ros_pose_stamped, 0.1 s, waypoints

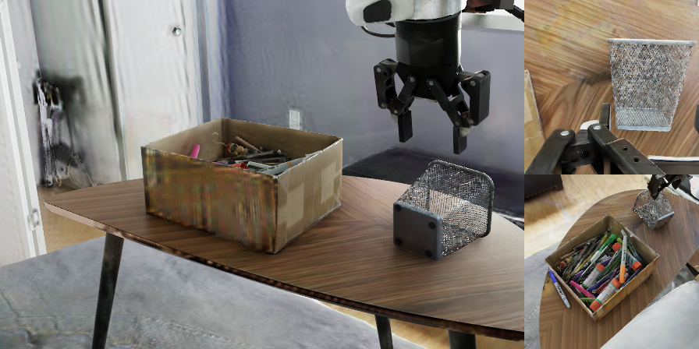R 429 32 147, -5 -22 -97, -98 17 2, 72. Camera 179 780 381, 53 -78 -35, -83 -56 0
pose: {position: {x: 0.4291, y: 0.0321, z: 0.1466}, orientation: {x: 0.639, y: -0.760, z: 0.068, w: 0.093}}
gripper: {position: 0.0724}

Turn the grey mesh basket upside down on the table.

pose: {position: {x: 0.4343, y: 0.0595, z: 0.1350}, orientation: {x: 0.615, y: -0.752, z: 0.143, w: 0.189}}
gripper: {position: 0.0857}
